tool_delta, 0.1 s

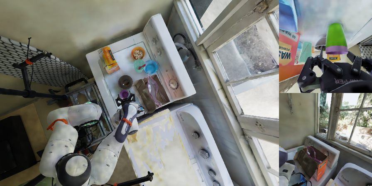R -119 1068 82, -23 59 78, -96 0 -29, 89. Camera 1171, 0 100 8, 100 0 0

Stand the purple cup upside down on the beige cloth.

R500501504501500501501
